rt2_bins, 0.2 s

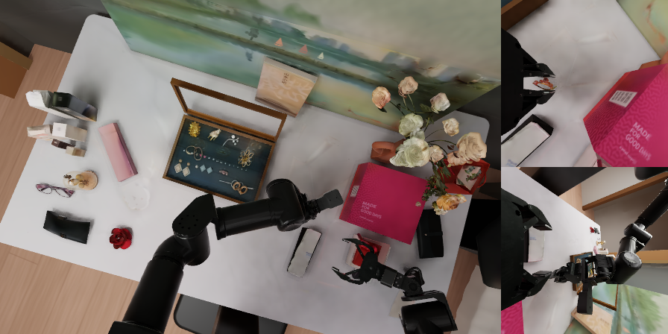R 301 -182 179, 0 92 -39, 100 -2 -7, 85. L 415 -64 49, 22 -21 -95, -70 -72 0, 27. Camera 393 138 1171, 6 3 -100, 36 -93 0

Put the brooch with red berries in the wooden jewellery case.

0 128 128 128 128 128 128 50 129 133 139 128 128 128 255
